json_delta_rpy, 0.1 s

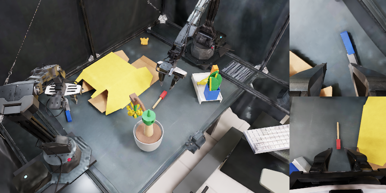R -42 -102 59, -9 47 -88, 98 18 0, 42. L 192 304 81, -1 -5 -100, 71 70 -4, 41. Camera -510 512 918, 45 -44 -78, -71 -71 0

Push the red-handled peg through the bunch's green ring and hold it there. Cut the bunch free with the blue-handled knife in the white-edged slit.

{"left": {"position": {"x": 1.4, "y": 4.0, "z": -1.4}, "rotation": {"roll": 0.3, "pitch": -0.4, "yaw": 0.6}}}
